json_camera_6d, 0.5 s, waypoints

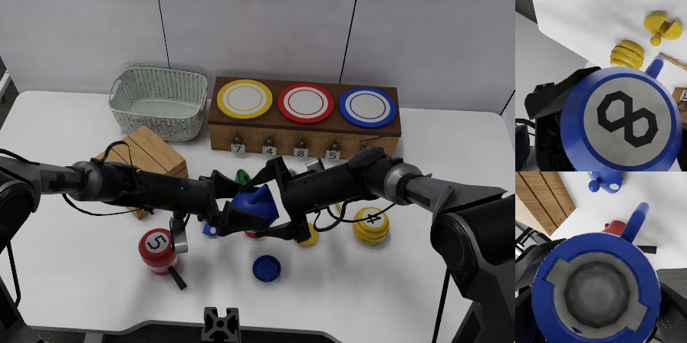R -3 65 876, -81 29 51, 35 94 1, 76. L -16 61 866, 92 19 34, -24 -41 88, 99. Camera 891, 0 -61 -79
{"right": {"position": [-0.003, 0.065, 0.876], "rotation": [0.474, -0.188, 0.860, 0.346, 0.938, 0.015], "gripper": 0.076}, "left": {"position": [-0.016, 0.061, 0.866], "rotation": [-0.305, 0.891, 0.336, -0.235, -0.413, 0.880], "gripper": 0.099}}

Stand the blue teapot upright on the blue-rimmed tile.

{"right": {"position": [-0.005, 0.066, 0.871], "rotation": [0.473, -0.175, 0.864, 0.341, 0.940, 0.004], "gripper": 0.036}, "left": {"position": [-0.093, 0.060, 0.838], "rotation": [-0.294, 0.886, 0.359, -0.294, -0.442, 0.848], "gripper": 0.100}}
